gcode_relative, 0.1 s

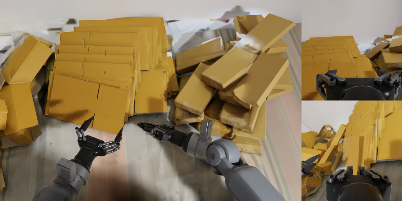R 472 128 86, 24 94 -26, 58 -35 -73, 16. L 423 222 171, 95 -14 -26, -15 -99 1, 102. Camera 101 6 995, 46 11 -88, 23 -97 0

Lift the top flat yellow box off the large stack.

T1 G91 G1 X2.8 Y6.1 Z-2.4 A0.8 B0.3 C1.0 S15.9
